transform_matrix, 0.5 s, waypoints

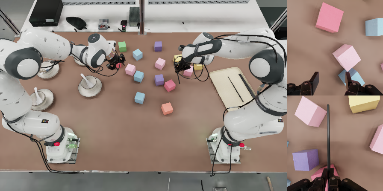R 464 -256 123, -3 33 -94, 7 -94 -33, 6. L 492 161 143, 17 -28 -94, 50 -80 33, 52. Camera -242 -7 1119, 45 0 -89, 0 -100 0
right matrix: 0.997 0.066 -0.028 0.464 0.072 -0.941 0.330 -0.256 -0.005 -0.331 -0.944 0.123; gripper: 0.006
left matrix: 0.851 0.498 0.168 0.492 0.526 -0.803 -0.282 0.161 -0.006 0.328 -0.945 0.143; gripper: 0.052

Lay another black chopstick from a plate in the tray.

right matrix: 0.983 0.184 -0.016 0.423 0.185 -0.979 0.085 -0.442 0.000 -0.087 -0.996 0.123; gripper: 0.000
left matrix: 0.526 0.834 0.166 0.536 0.850 -0.517 -0.101 0.341 0.001 0.194 -0.981 0.143; gripper: 0.047
